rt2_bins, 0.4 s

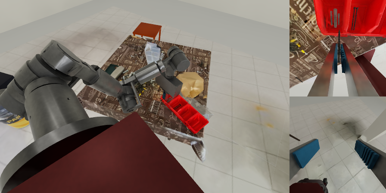R 518 -380 92, 73 -2 -68, -2 -100 0, 74. L 414 377 113, 0 0 -100, 0 -100 0, 6. Base. Head 52 53. Camera 27 64 747, 37 48 -79, 80 -61 0

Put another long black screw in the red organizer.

0 128 128 128 128 128 128 0 178 82 114 127 127 123 255 128 128 128 128 128
